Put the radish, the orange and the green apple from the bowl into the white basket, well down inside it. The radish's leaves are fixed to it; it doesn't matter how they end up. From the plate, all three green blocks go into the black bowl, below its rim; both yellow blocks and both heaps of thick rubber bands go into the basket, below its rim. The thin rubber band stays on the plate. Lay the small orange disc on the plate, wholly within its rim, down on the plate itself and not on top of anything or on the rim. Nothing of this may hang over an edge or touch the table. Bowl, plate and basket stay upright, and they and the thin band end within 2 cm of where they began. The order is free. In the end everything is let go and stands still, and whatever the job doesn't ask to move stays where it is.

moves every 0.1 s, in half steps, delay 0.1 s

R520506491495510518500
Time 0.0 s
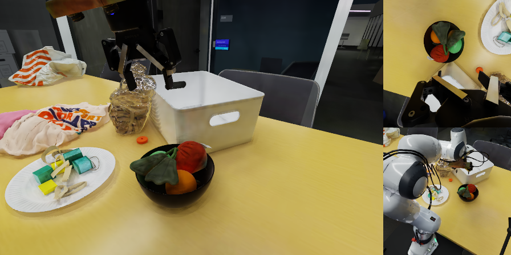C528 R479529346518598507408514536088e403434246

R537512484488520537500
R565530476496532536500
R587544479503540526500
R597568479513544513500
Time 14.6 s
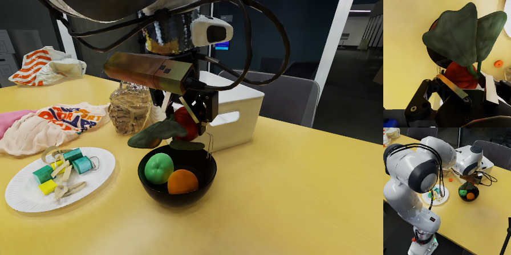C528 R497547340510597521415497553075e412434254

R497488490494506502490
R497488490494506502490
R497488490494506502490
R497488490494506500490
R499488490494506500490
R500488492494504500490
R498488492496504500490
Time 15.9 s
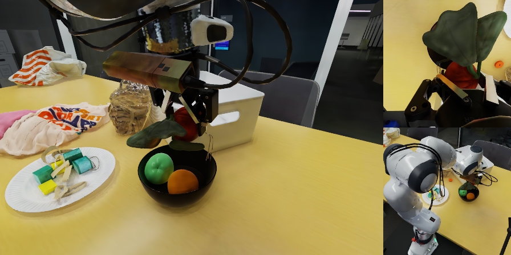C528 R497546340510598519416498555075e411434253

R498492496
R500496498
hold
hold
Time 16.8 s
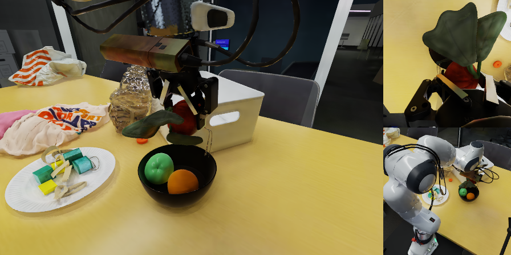C528 R496535339506599511419498559075e410434253

R527362553477522513490
R541376580479524513490
R560420613484524509490
R576460640490522507490
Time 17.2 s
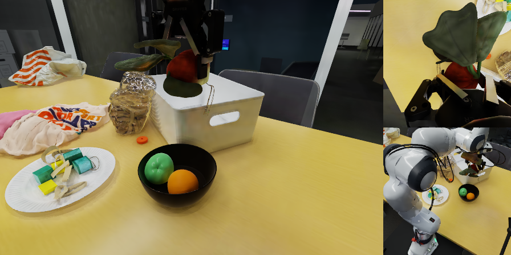C528 R498514345502600503426500568075e413435259

R579502660492520504490
R576526672496518506490
R560546681498518506490
R548556684500518506490
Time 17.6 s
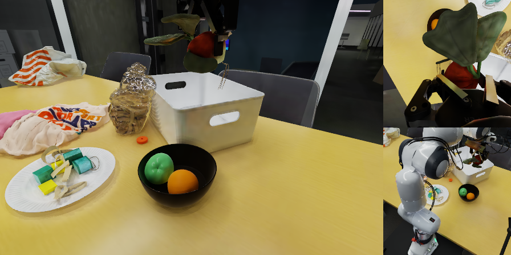C528 R509514367503600500435502576075e425441278

R530570681504516506490
R518578679510516505490
R502588670512514505490
R493596667514514503490
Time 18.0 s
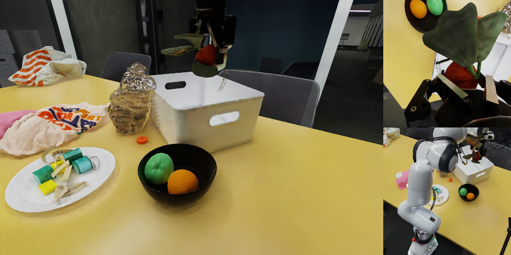C528 R510522386501600502441499581075e433450291

R487602663516514501490
R481608659518514501490
R477610658518514501490
R475612654518514501490
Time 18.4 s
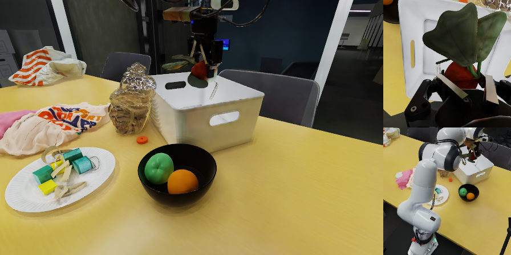C528 R506535406501600507447494585075e437460302

R475612654518514501490
R475612654520514501490
R480610635518512499490
R485606617516510499490
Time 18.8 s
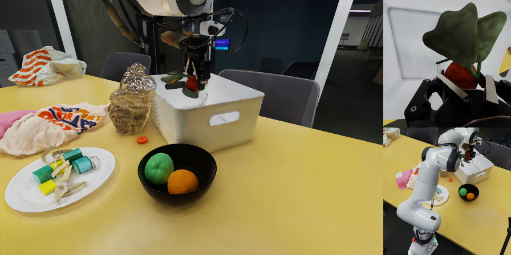C528 R502549423501599513454489588075e439470311

R493602585512506499490
R497596560510502499490
R500582542508500500490
R500568534508500502490
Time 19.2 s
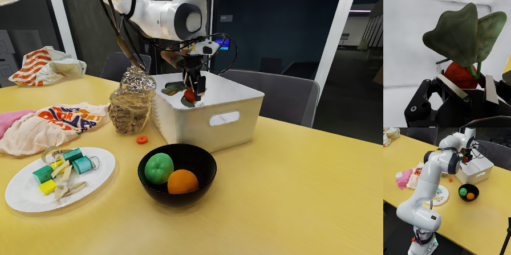C528 R501562430502599515456487589075e440479317

R498546530508500502490
R496532528508500502490
R495522526508500500490
R495520526506498500490
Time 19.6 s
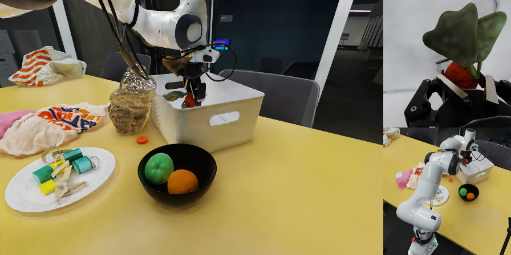C528 R501565431502599516456487589075e440481318

R495520524506498500514
R495522522506498502513
R493524522506498502513
R493524522506498502507
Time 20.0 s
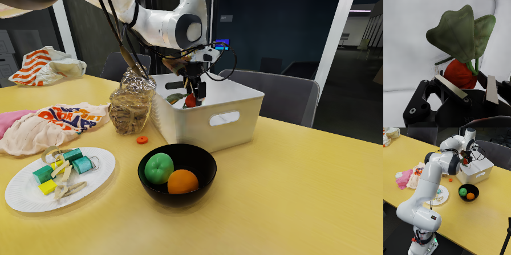C528 R501565431502599516456487589088e440481318

R493524522
R493524522
R493524522
R495522520
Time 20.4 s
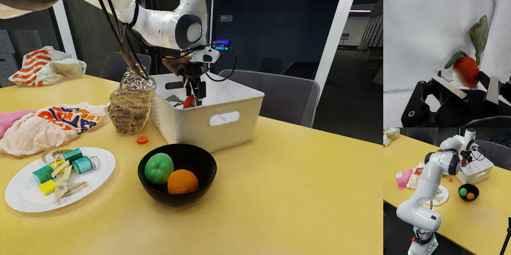C528 R501566432501598517457485589088e440482318

R499516514
R500510508
hold
hold
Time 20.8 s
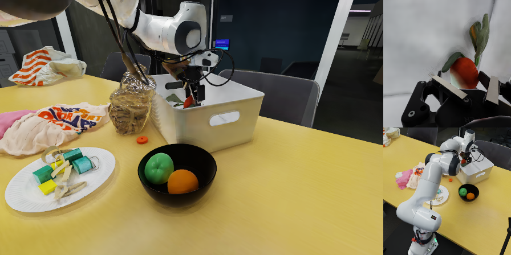C528 R500568434501598519457484589088e441484319

R502498498
R502498498
R502498498
R502498498
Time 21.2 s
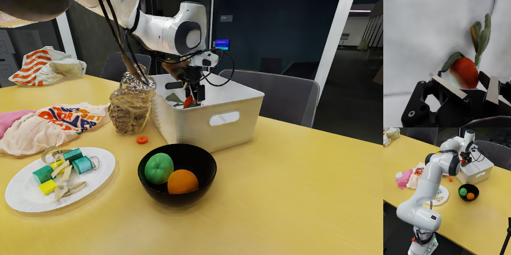C528 R500568434501598519456484588088e441484319

R502498498
R502498496
R502498496
R502498498
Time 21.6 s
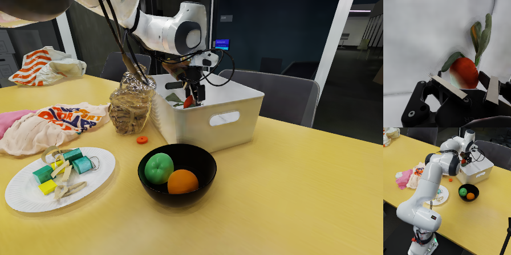C528 R501568434501598519455484588088e441484319

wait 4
R500468498
R500440496
R497414482498498500500
R492398462494494500500
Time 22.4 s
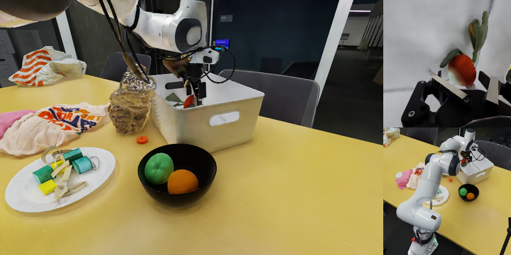C528 R502563436503598521455483588088e440482318

R487398419490478501500
R483406381486460499500
R479424345482450499500
R474436321480446499500
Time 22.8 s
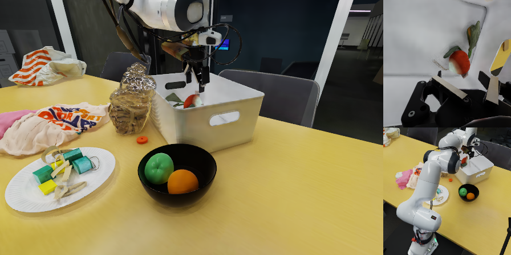C528 R503549428502598519442486580088e439472313

R467442310478444499500
R459444306478440497500
R453444306478438497495
R451446308480436497495
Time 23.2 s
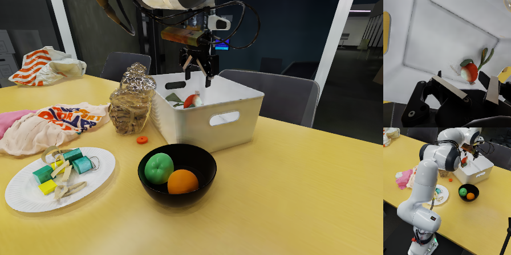C528 R504540406500599511421493561087e435457300

R451450308480434495494
R453452310480430495500
R453460310484436495500
R455464310488444497500
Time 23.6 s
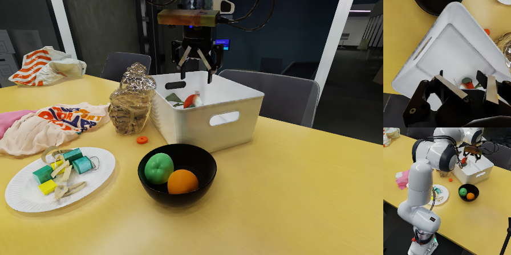C528 R501532380499600504404498529081e428445285

R455482308490448497500
R457496306492446498500
R459524312494448496500
R462544320496450496500
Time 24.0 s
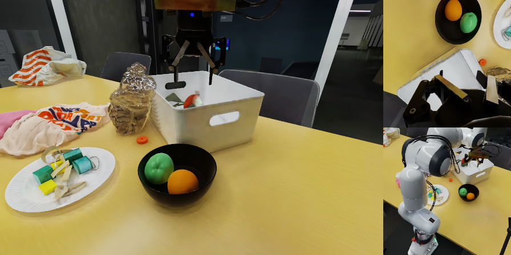C528 R499530359498600501400498507081e422438272

R465568332498452494500
R465582340500456494500
R465590348500458494495
R466592352500460494495
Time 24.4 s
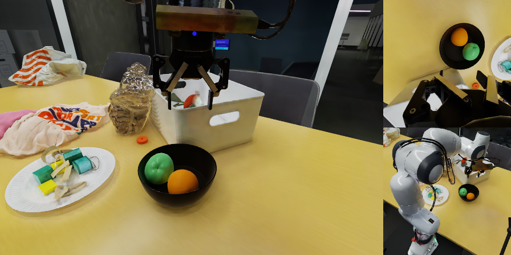C528 R498543335497600501401497483078e416435261

R468588386500468494500
R471584417500476494500
R473556451500484494500
R478530471500490494500
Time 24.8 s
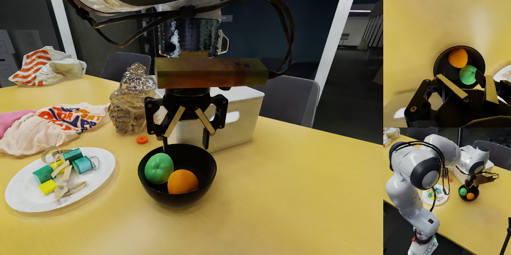C528 R496554325497600501403497474076e414435258

R485510481498492494500
R487502485498494494500
R489500485498496494500
R487500485498496494500
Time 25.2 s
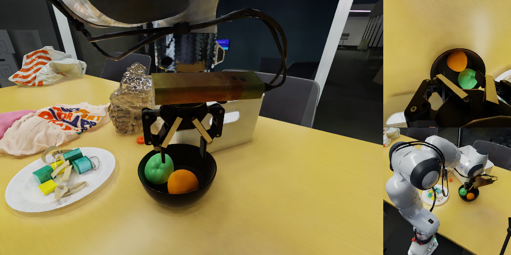C528 R496555324498600501404498473076e414435257

R487500485498496494500
R487500485498496494500
R487500485498496494500
R487500485498496494500
R485498487
R487498491
R492496494
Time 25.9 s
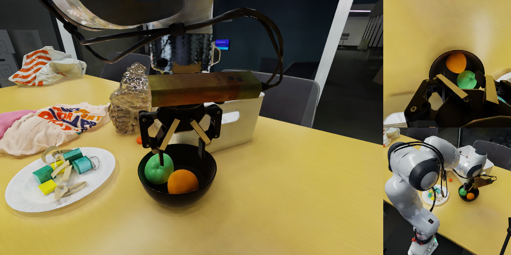C528 R494555323499600500404500470076e413434256

R498498496
hold
hold
hold
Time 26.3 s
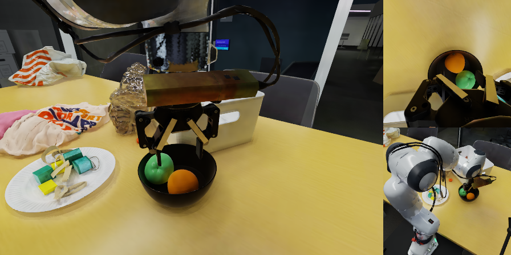C528 R494555323500600500405500470076e412434256

R506524498
R510546497
R510570499
R510584501
R508578502
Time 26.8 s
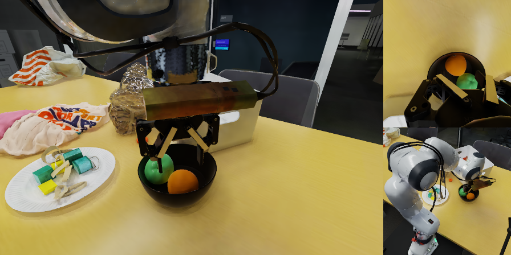C528 R494561322501600501404501471076e414435258

R506568504
R506552506
R504544506
R504530508
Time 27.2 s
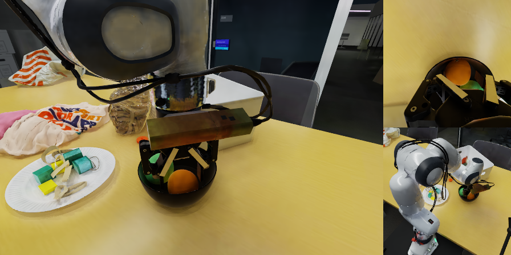C528 R495570321502600499404501471076e418435262

R502520508
R502514508502500504460
R502510508502500504460
R502510508502500504460
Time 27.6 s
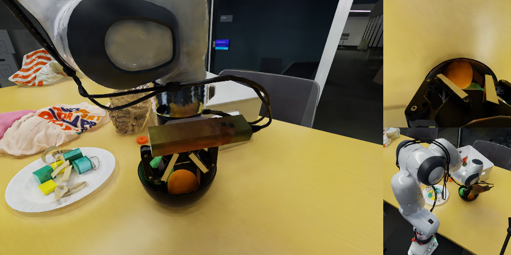C528 R495571321502600499404501471064e419436263

R502510508502500504460
R500510508502500504460
R500510508502500504460
R500510508502500504460
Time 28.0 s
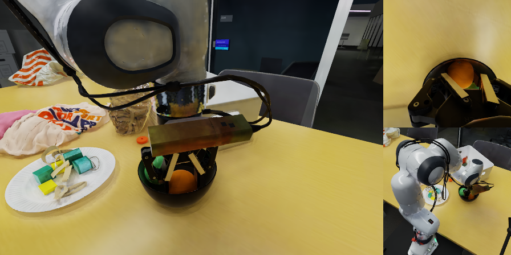C528 R495571321502600499404501471060e419436263

R500510508
R500510508
R500510506
R502510506
